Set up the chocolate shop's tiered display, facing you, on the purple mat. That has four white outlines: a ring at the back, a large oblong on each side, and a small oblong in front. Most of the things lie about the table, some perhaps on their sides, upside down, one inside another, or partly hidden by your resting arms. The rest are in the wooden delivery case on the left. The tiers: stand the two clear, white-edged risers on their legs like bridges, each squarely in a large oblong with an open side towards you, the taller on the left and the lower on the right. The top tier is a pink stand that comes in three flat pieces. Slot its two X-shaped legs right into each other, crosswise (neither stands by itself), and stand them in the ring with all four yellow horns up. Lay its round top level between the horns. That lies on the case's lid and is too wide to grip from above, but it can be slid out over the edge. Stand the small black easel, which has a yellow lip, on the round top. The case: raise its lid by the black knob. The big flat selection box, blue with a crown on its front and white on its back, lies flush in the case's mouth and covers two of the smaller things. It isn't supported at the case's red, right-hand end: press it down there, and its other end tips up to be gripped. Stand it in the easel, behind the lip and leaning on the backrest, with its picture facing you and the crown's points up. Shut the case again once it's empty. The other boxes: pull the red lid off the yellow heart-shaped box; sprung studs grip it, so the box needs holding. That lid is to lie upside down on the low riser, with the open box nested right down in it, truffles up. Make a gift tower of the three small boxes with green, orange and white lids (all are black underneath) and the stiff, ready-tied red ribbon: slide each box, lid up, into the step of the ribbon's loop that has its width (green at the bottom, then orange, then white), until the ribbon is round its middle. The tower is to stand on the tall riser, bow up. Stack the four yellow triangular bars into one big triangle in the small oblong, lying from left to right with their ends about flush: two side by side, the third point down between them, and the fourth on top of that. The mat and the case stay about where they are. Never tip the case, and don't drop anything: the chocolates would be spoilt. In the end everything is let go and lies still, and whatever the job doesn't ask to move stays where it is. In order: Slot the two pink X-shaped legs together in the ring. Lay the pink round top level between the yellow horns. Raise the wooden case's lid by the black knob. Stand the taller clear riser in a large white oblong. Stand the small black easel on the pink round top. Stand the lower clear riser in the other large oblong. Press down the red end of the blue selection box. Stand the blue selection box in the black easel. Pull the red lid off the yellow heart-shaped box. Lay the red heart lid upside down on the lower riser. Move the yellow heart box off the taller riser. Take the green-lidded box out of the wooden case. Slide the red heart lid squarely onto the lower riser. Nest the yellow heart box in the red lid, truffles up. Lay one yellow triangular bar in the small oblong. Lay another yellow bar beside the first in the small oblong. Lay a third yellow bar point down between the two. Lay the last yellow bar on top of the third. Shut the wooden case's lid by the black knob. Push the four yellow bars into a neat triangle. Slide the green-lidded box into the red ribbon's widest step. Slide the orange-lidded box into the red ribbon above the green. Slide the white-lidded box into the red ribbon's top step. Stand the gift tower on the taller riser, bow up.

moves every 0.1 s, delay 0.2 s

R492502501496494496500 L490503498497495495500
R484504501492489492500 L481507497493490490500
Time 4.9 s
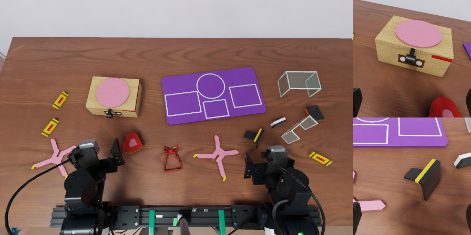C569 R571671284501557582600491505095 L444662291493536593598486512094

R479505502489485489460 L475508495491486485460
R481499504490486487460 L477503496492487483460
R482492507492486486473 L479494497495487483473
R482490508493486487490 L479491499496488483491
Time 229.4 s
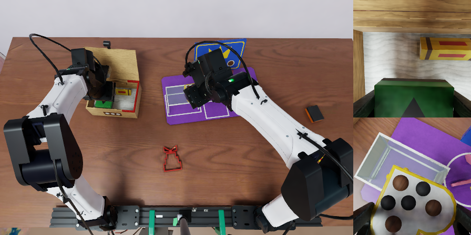C569 R517660335472587541582500557069 L436680341504595531600499493058

L500462511509500501490
L500466511509500501490
L500468512509500501490
L500470512509500501490
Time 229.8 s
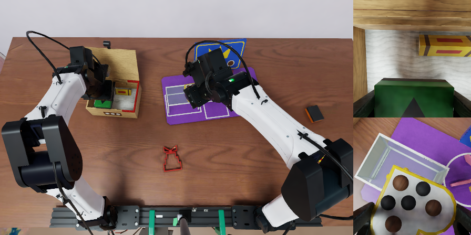C569 R517660335472587541582500557069 L436678340504596529600498493058

L500471512509500501490
L500470512509500500490
L500474511508500500490
L500483508505500500490
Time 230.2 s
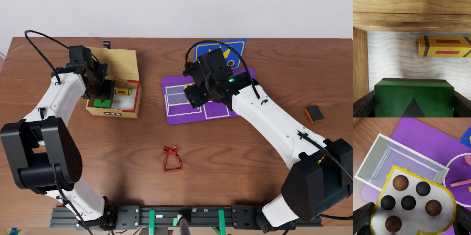C569 R517660335472587541582500557069 L436676341503595532600499493058

L501495503
L501502500
L501503499
L501503499
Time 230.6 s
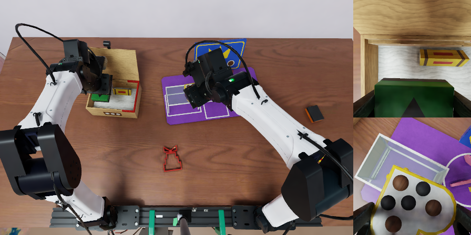C569 R517660335472587541582500557069 L436669344503593538600500493058

L501503499
L501503499
L501503499
L501503499
L501503499
L501503499
L501503499
R509493502500497498490 L515503493499506500490
R519484504499494497490 L529504488499512500490
R525477508500491497490 L539505482499516500490
R531479512502489498490 L547502479500520500490
R532485511502486498490 L546497481501521501490
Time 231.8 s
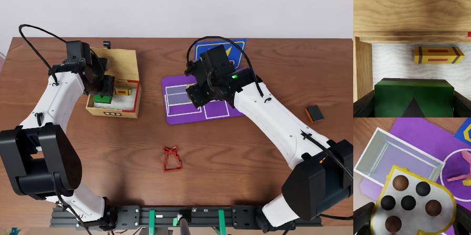C569 R520657335474589538581499558069 L439671342505593536599499489058

R533491508500484497490 L544496482502521501490
R535494509500482497490 L544498481502521501490
R535500511500481497490 L544500479501520501490
R536508511499480496490 L544500480502520501490
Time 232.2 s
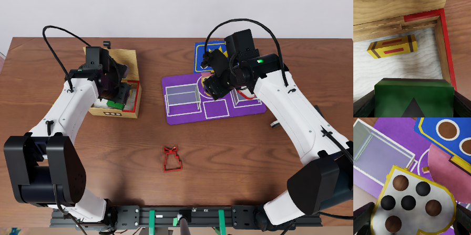C569 R533651338474589537576496565069 L454671336512593534595498470058

R537512510498479496490 L543500480502520500490
R537511511498479497490 L543500479502521500490
R537509512499479497490 L543500480502521500490
R535511511499480497490 L543500479502521500490
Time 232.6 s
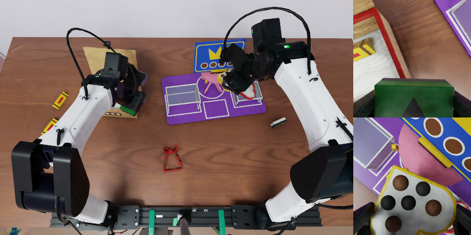C569 R547650342474591531566493575069 L467671330518593531588498452058

R533514510499481498490 L543500479502521500490
R532516510499481498490 L542500479501520500490
R528522509499483499490 L543499478501520500490
R525528508499484499490 L543499478501520500490
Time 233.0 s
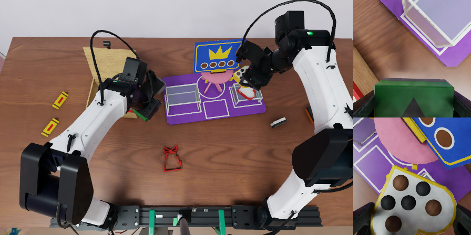C569 R561650345474593526553492584069 L481671325525593527577498436058

R522532506498486500490 L542500478501520501490
R517539504497488500490 L542500479501520501490
R514545503498490501490 L542500481501520500490
R510550503498492501490 L543501483501520500490
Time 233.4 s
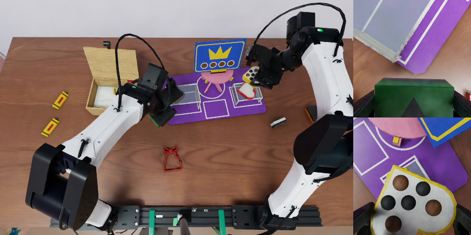C569 R570656348474594523542490590069 L494671318529593522563499422058

R505548495495494502490 L544506484501520500490
R502544491493496503490 L543512482500520501490
R499537491494497503490 L543514482500520501490
R499529492495498504490 L531510489501515500490
